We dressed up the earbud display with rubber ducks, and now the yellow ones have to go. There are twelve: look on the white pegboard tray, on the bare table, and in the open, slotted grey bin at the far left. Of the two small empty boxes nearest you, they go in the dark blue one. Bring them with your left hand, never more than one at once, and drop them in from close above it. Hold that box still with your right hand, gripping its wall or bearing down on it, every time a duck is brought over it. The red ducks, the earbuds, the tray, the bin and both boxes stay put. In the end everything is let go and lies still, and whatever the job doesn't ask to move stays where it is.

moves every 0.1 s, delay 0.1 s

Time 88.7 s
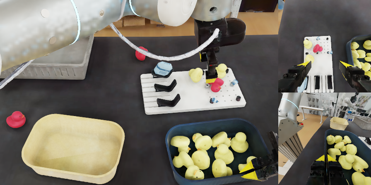C548 R555660331423564496486490599005e667546260 L540640400514599506504505400077e441557311

L489524542506498501500
L493529525502499501500
L498520511
L499510502
L500502501
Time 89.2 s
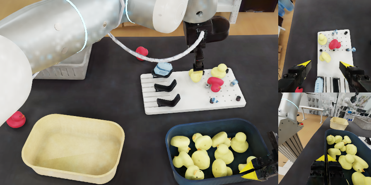C548 R555660331423564496486490599005e667546260 L536649415513598514506513401077e444565314

hold
hold
hold
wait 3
L502515501
L505531503
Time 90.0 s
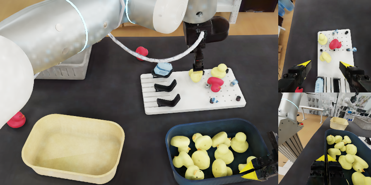C548 R555660331423564496486490599005e667546260 L536649416513598515506514401077e445567315

L504541502
L503542502
L502531502
L501522503
L500511502500500500460
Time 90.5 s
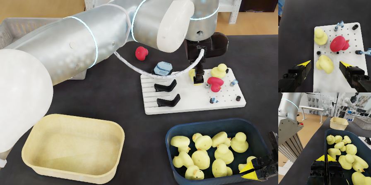C548 R555660331423564496486490599005e667546260 L539663417513598514506514401077e448574317

L499505502500500500460
L499501502501500500460
L499500502501499500460
L499501500500499500460
L499500500500500500460
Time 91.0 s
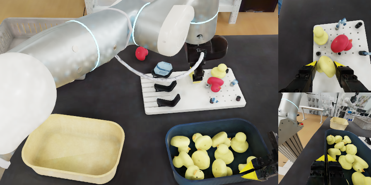C548 R555660331423564496486490599005e667546260 L539665417513598515506514401044e448575317

L499500501500500500460
L499486500
L498472500
L499458500
L499451499
L501466499
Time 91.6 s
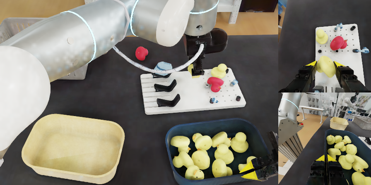C548 R555660331423564496486490599005e667546260 L537657417512598514506513401044e447572316

L503482500
L503495498
L502498498
L502498499
L502497500
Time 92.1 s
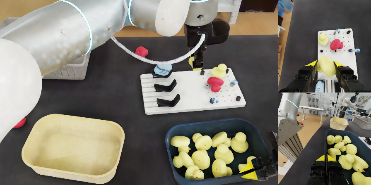C548 R555660331423564496486490599005e667546260 L537651417512598515506514401044e446568315

L502498500
L501498500
hold
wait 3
L499493490499499500490
L498486480
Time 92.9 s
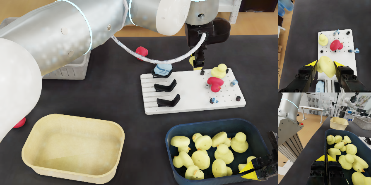C548 R555660331423564496486490599005e667546260 L537650416512598514506514401044e445566314

L497482461499498499490
L495483447498496499490
L492488436496496499490
L492491433496496499490
L490495431496496499490
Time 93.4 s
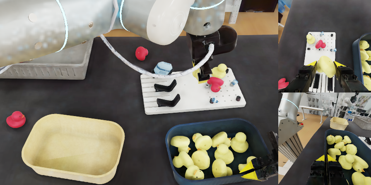C548 R555660331423564496486490599005e667546260 L537645394514598511515509402044e435551308

L491498431496496499490
L490503432496496499490
L490507432496496499490
L490517440496497500490
L491524450497497500490
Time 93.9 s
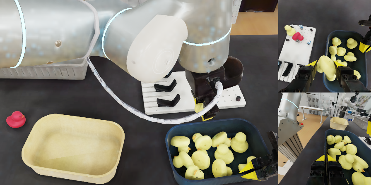C548 R555660331423564496486490599005e667546260 L535645363517598507525502403044e424539300

L492526469
L493524484
L496513495499500501515
L496507499499500501515
L497504500499500501512
